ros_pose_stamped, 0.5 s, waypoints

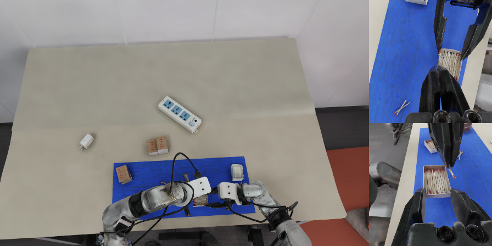R 252 -66 51, -6 88 -47, 100 6 -1, 32. L 264 -30 79, 20 -48 -85, -96 -29 -7, 1. Camera 60 19 1020, 44 -1 -90, 0 -100 1
right_pose: {position: {x: 0.2521, y: -0.0660, z: 0.0508}, orientation: {x: -0.590, y: -0.621, z: -0.350, w: 0.379}}
right_gripper: {position: 0.0318}
left_pose: {position: {x: 0.2641, y: -0.0301, z: 0.0793}, orientation: {x: 0.767, y: -0.582, z: 0.235, w: 0.133}}
left_gripper: {position: 0.0014}

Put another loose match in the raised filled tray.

right_pose: {position: {x: 0.2523, y: -0.0657, z: 0.0514}, orientation: {x: -0.593, y: -0.620, z: -0.349, w: 0.378}}
right_gripper: {position: 0.0312}
left_pose: {position: {x: 0.2493, y: -0.0328, z: 0.0707}, orientation: {x: 0.757, y: -0.598, z: 0.226, w: 0.134}}
left_gripper: {position: 0.0000}
